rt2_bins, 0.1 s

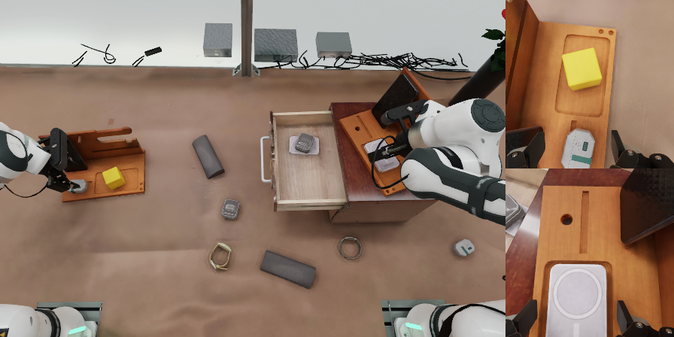R 458 -397 234, 31 11 -94, 35 -94 0, 88. L 451 546 101, 8 -29 -95, -97 -26 0, 74. Camera 14 7 1021, 45 -3 -89, -1 -100 2

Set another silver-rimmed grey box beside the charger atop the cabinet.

0 127 128 131 128 128 128 1 129 119 130 128 128 133 41
